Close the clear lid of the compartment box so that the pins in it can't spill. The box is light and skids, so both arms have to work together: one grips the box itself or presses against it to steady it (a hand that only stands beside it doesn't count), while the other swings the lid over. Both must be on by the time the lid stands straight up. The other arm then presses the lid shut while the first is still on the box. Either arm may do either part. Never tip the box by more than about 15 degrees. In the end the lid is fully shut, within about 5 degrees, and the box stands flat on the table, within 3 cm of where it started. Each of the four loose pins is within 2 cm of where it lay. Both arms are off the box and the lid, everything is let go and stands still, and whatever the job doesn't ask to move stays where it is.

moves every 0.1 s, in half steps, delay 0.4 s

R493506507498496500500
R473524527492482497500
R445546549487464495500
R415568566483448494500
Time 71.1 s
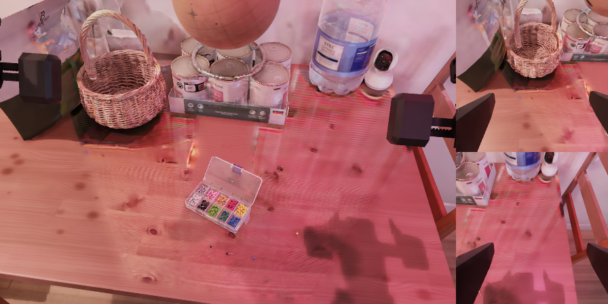C548 R575588341510566574599500487085 L424582361509563577599500489087

R392590573479438492500
R375606567479430492500
R364616556481426494500
R362620541482426498500
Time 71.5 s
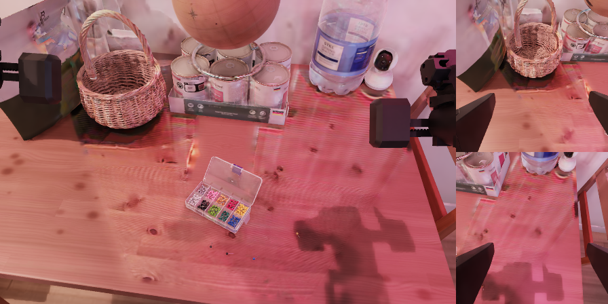C548 R565596349496572569600498508085 L424582361509563577599500489086

R370616523486432500500
R388604507488444501500
R415582500492456501500
R447548496496474500500
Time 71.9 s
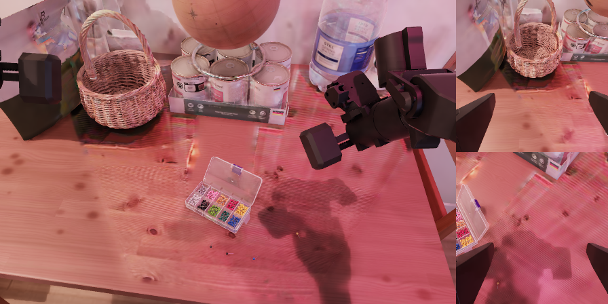C548 R539620360468582548583500556085 L424582361509563577599500489086

R480518500500490500500
hold
hold
hold
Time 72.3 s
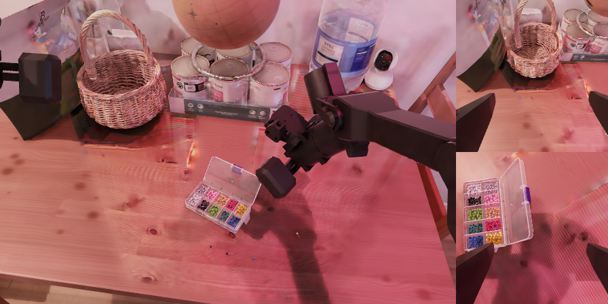C548 R521637360454584529561505579085 L424582361509563577599500489086

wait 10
L504506504500502500500
L522520514500510500500
L545544525498520502500
L570568532498530502500
L586588530498536502500
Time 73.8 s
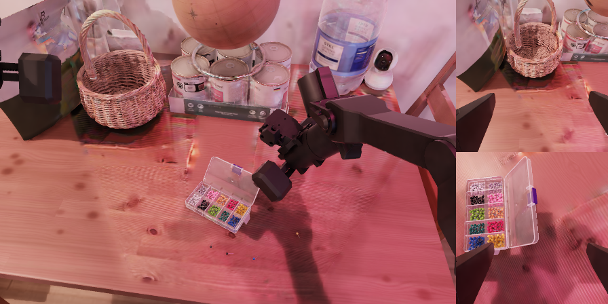C548 R520638360454584530561505579085 L424582361509563577599500489086

L601602522498544502500
L612614507500548502500
L615622488502552504500
L613626468502552502500
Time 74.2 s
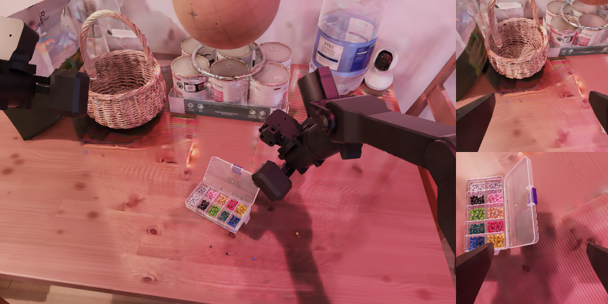C548 R520638360454584530561505579085 L435592366520564574597500474086

L605620451502550502500
L593612437502548502500
L578600428502546500500
L562584426502542500500
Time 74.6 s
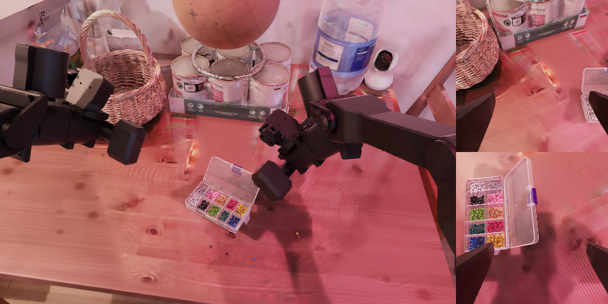C548 R520638360454584530561505579085 L459619365545564562580502440086

L544566432502534500500
L532548446502524500500
L518528466502514500500
L507510487500506500500
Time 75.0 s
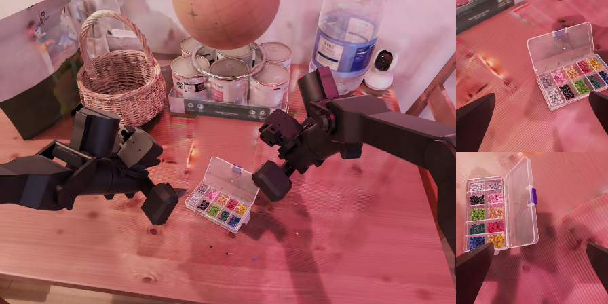C548 R520638360454584530561505579085 L476639351562564545557502418086

hold
hold
hold
hold
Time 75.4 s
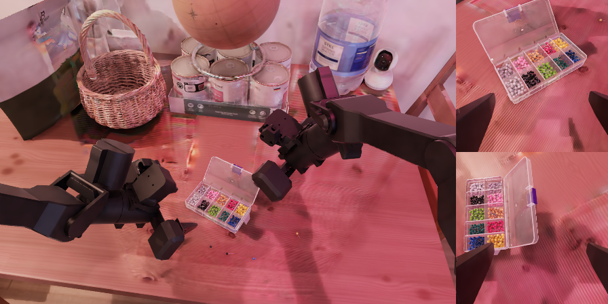C548 R520638360454584530561505579085 L480646344567563538547503412086

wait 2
R496500504498500500460 L502504498500500500460
R493498509500500500460 L502508498500500500460
R490496517500500500460 L504514496500502500460
R488498518500500500460 L504516496500502500460
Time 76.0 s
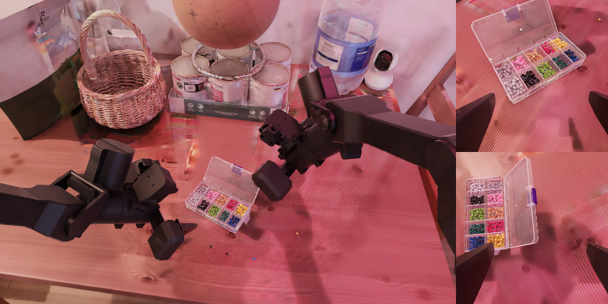C548 R520638360454584530561505579085 L480646344567563538547503412086

R486498522500500500471 L506514497500502502472
R486500522502500500483 L508514497500502502484
R486504522 L508514499
R488506520 L506514499
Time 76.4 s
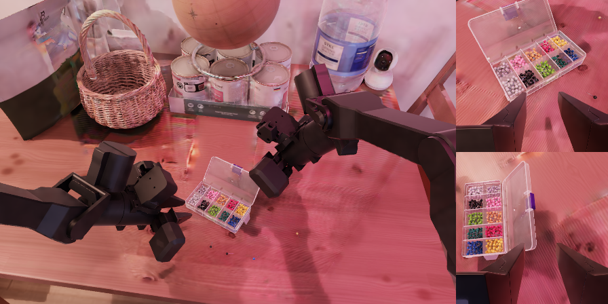C548 R519638363454584529561506579016 L480648344568563537546503411016

R493504513 L504510500
R495506511 L504510500
R493510511 L504510502
R493512511 L504508504
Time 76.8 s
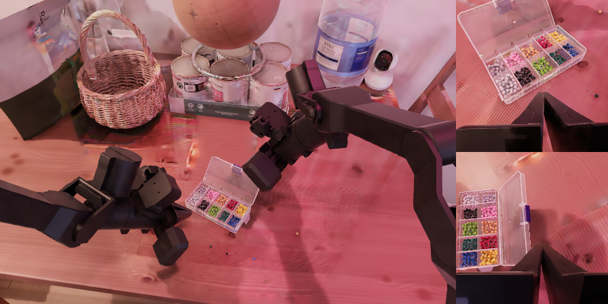C548 R516639367454584529561505579000 L482650343568564537545504411000

R495510509 L506508503500502502500
R497510506 L506508501
R497510506 L506506503
R499510506 L504506502
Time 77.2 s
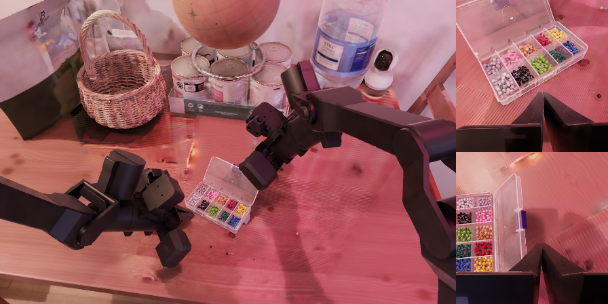C548 R515640368454584529561506579000 L483652343567564537545504411000

R498506504 L504502502
R498504504 L502502502
R500506502 L502502504
R500508502 L505502505
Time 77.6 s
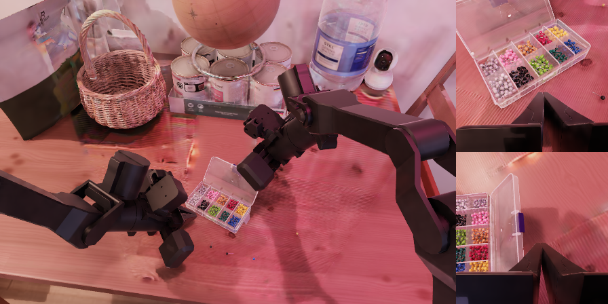C548 R514643370454584529561506579000 L484654344567565536544504410000

R500508504 L505502505
R500508502 L505502505
R500508502 L504502504
R500506502 L502500504
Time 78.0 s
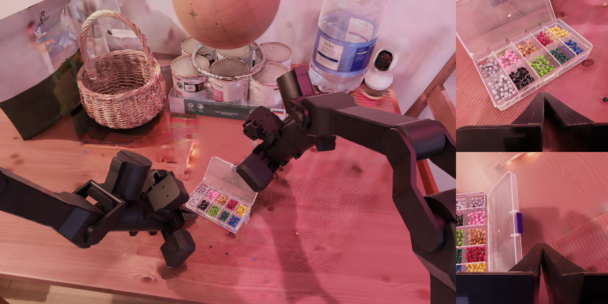C548 R514644370454584529561505579000 L484654344567565536544504410000

R500508502 L502500504
R500508502 L504500504
R498508502 L505502505
R500508502 L504500504
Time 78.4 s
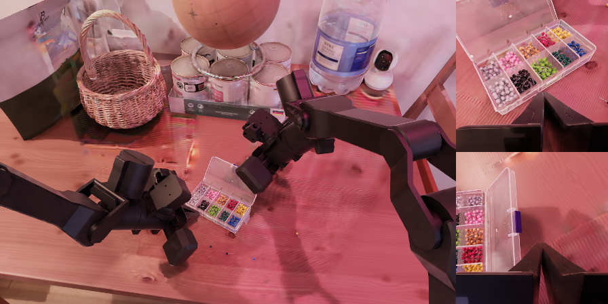C548 R514646370454584529561505579000 L485655345567564536544504410000

R500506500 L502500504
hold
hold
hold
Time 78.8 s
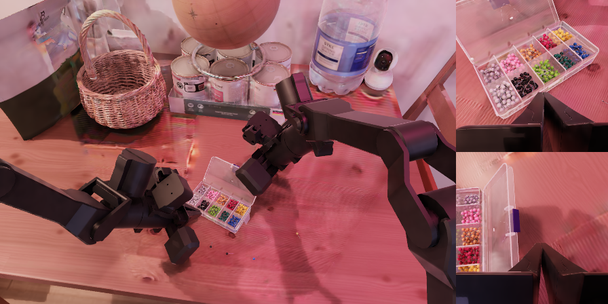C548 R514648370454584529561505579000 L486655346567564536544504410000

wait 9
R500500498 L500502498
R495504493 L502504500
R495498491 L500506500
R495488491
R490482487500502502500 L500504500
R490482483498502504500 L500504500
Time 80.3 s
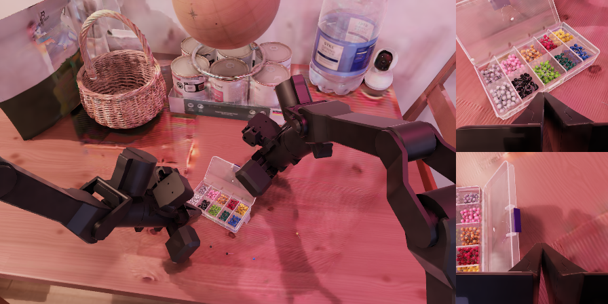C548 R514649370454584529561505579000 L486655347568564536544504410000

R488482481501502506500 L500504500
R485484478 L500506498
R485486478501500506500 L500506498
R485490476499502506500 L500508498
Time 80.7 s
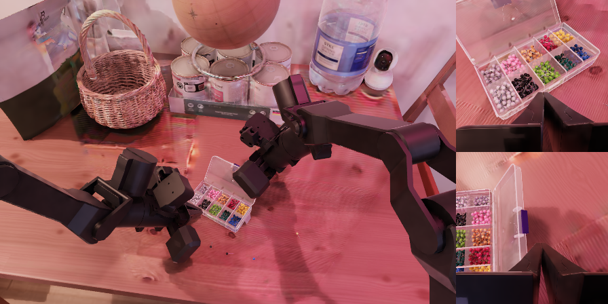C548 R512646368454583530562506579000 L487655347568564537544505410000

R488496483 L500506498
R488496483500502504500 L500506498
R487494479503500506500 L500506498
R490498481 L498506498
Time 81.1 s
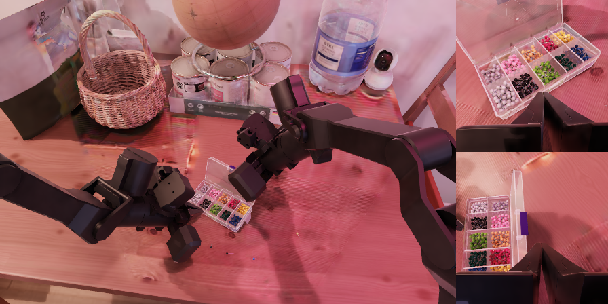C548 R510643364451582531562507578000 L487655347568563537544505410000

R488500481500502504500 L498506498
R485500478500502504500 L498506496
R488502481 L498506496
R490504483500502504500 L500506496
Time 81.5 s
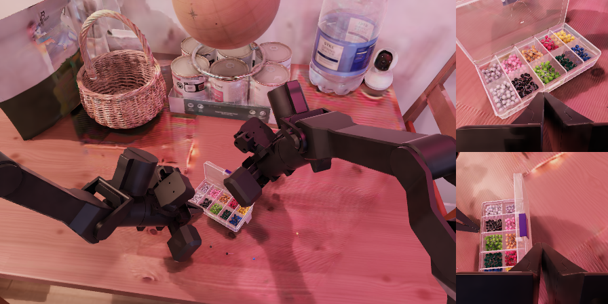C548 R507642360449580532562509578000 L487655348568563537544505410000

R485506480501502506500 L498508496
R490504485 L498508498
R490504485 L498506500
R488504483500500504500 L498506498
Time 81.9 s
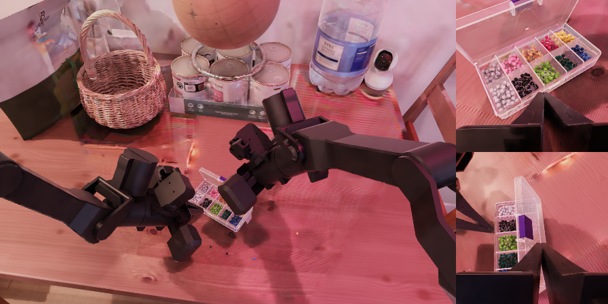C548 R505642357447579532563510577000 L487655348568563537544505410000

R488508481 L498508498
R490512481 L500506498
R494508487 L500508496
R495508491 L498508496
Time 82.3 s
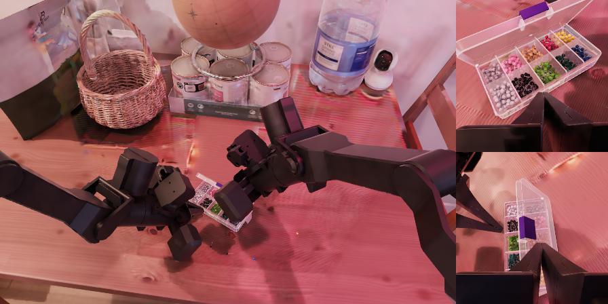C548 R503643354446577533563512577000 L487655348569563537544505410000

R493510489 L500506498
R493510491 L498506500
R493512491 L500506498
R497510492 L498506498
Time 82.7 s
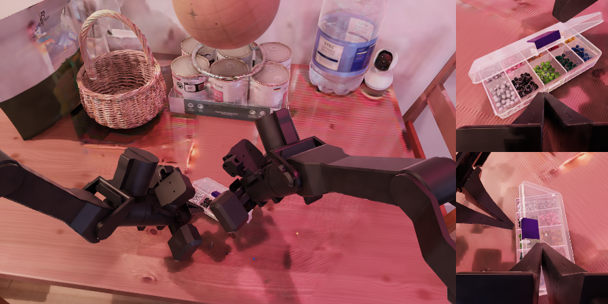C548 R501645350445576533563512577000 L487655348569563537544505410000

R497512494 L498506498
R497510494
R497510494 L502498502
R497510494
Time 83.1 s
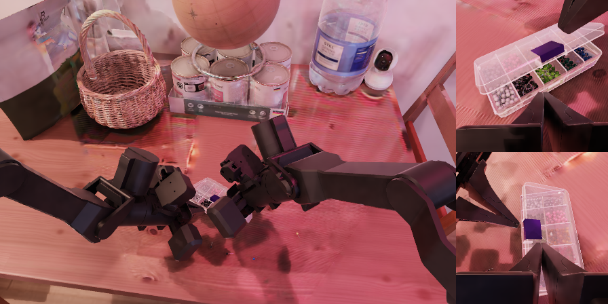C548 R499647348445576534563512577000 L487657347567565536544504410000

R498508496 L504498502
R500508498
R500506498
R500508498 L500502500
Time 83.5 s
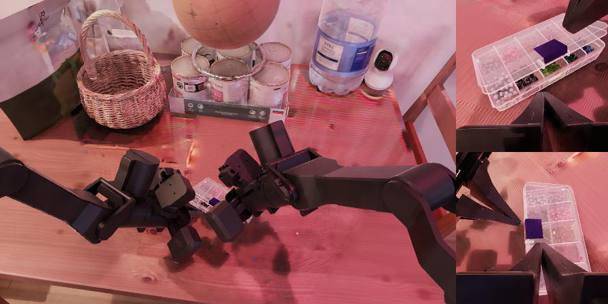C548 R499648348445576534563512577000 L487657348567565536544504410000

R500508498 L502502502
R500508498 L500500504
R500510498 L502500502
R500512498 L500500502
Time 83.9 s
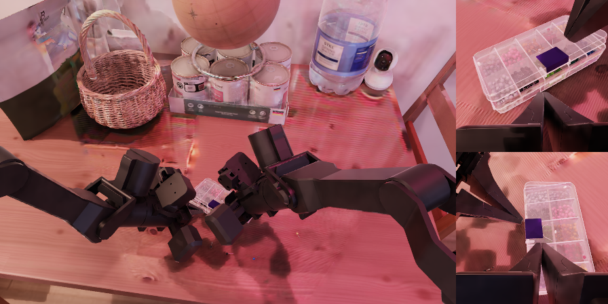C548 R499650347445576534563512577000 L487657348567565536544504410000

R502512498 L500500504
R502508498
R500504500
hold
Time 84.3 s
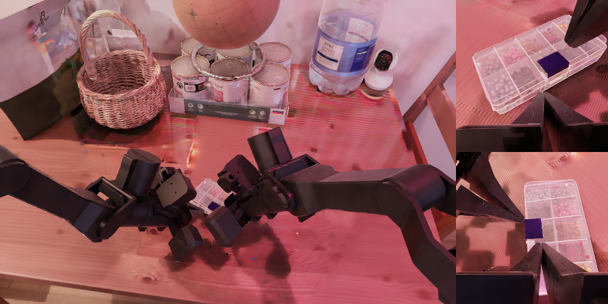C548 R498651347445576534563512577000 L487657348567565536544504410000

hold
hold
hold
hold
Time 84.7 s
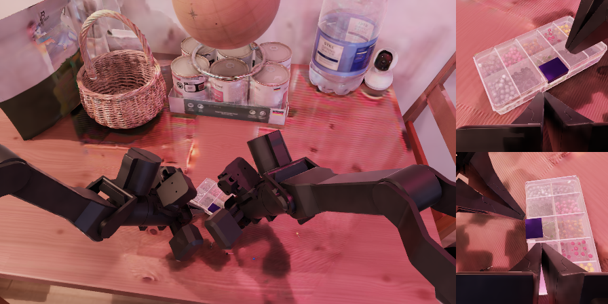C548 R498652347445576534563512577000 L487657348567564536544504410000

R500494500 L496500496
R500488500 L493500495
R504482500 L489494489
R506478499 L485486490
R510476499500500500540 L481482490500502500540
R514476500500500500540 L479480492500502500540
R516476502500500500540 L479480494500498500540
R516478500500500500540 L479480494500496500540
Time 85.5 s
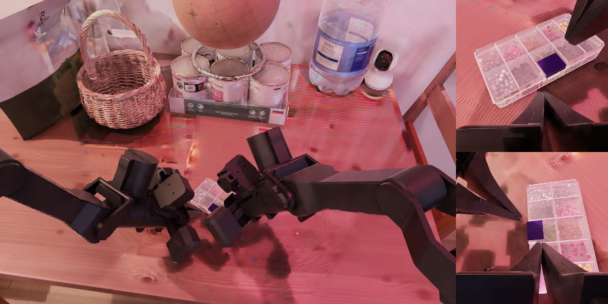C548 R499650347445576533563512577000 L486656347567565536545504411000

R516478500502500500538 L481480494500496500538
R516478500502500500526 L479480494500496500525
R516480498500500500505 L481480494
R518480498 L481482494500496500500
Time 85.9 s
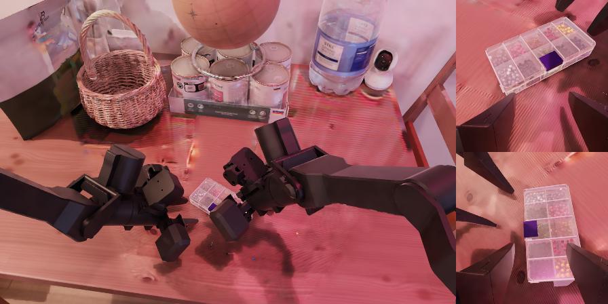C548 R502645347445577533564513576059 L481652346567565537545504411061

R518480500 L482480498
R514480500 L484482498500496500500
R508488499 L490490497
R504496500 L498496496
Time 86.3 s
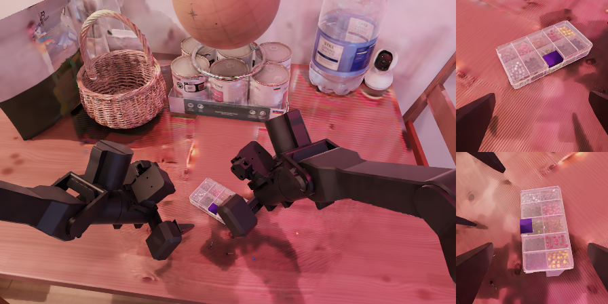C548 R505641347445577534564512576086 L477647345566564539548504412086

hold
hold
hold
hold
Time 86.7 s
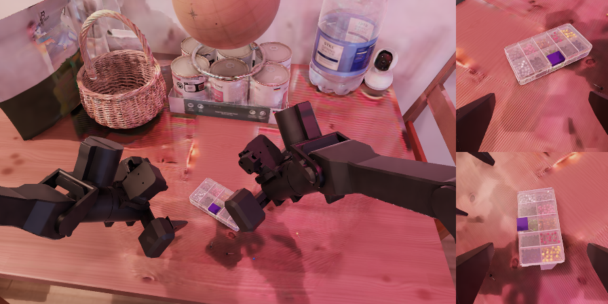C548 R507638347445576534564512576086 L475645345565564540549504413086

hold
hold
hold
hold
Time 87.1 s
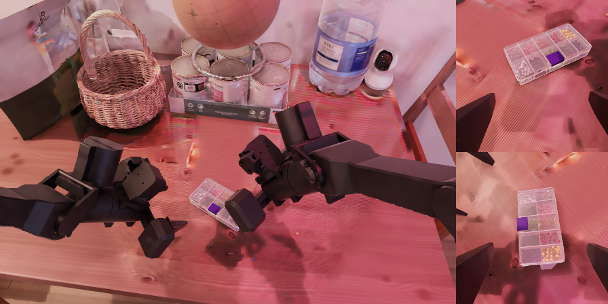C548 R507639347445576534564512576086 L475645345565564540549504413086

hold
hold
hold
hold
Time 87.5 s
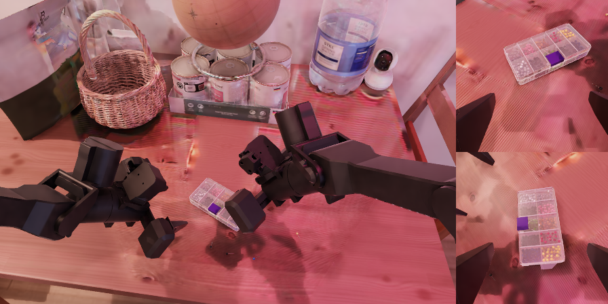C548 R507639347445576534564512576086 L475645345565564540549504413086

hold
hold
hold
hold
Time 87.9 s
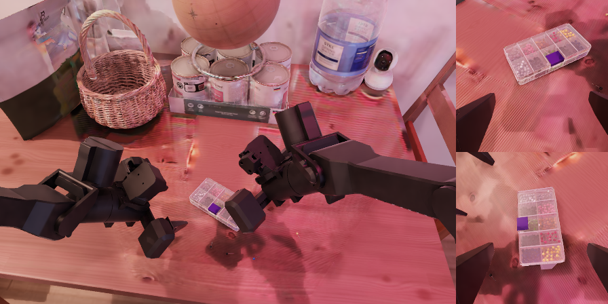C548 R507639347445576534564512576086 L475645345565564540549504413086

done
